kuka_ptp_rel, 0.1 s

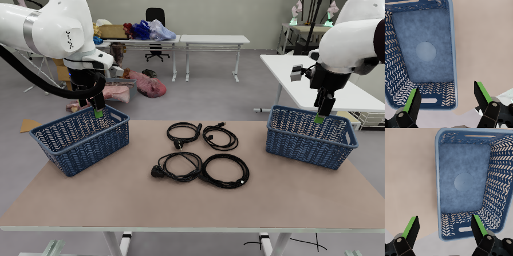R joints 17 -16 -12 -125 -8 118 -58, 514 -388 223, 14 -5 -99, 92 -35 15, 87. L joints -13 -14 5 -123 11 113 29, 500 383 221, 9 12 -99, -59 -80 -15, 88. Camera -123 18 571, 84 2 -55, 3 -100 1

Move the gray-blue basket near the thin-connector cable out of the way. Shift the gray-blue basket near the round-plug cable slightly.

R: PTP_REL {A1 -0.10, A2 0.01, A3 -0.18, A4 -0.01, A5 0.02, A6 0.07, A7 -0.21}
R: GRIP(87.6)
L: PTP_REL {A1 0.09, A2 -0.03, A3 0.12, A4 -0.09, A5 0.02, A6 0.12, A7 0.17}
